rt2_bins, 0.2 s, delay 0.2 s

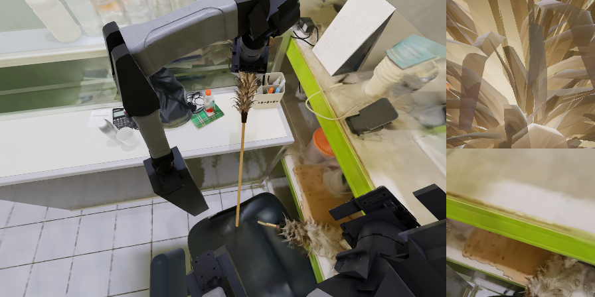R 339 -214 383, 76 0 -65, 0 -100 0, 74. L 363 273 384, 34 53 -78, 84 -54 0, 45. Camera 87 -91 778, 21 39 -90, 88 -47 0

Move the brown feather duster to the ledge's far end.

0 128 128 128 128 128 128 0 126 119 109 120 135 142 255
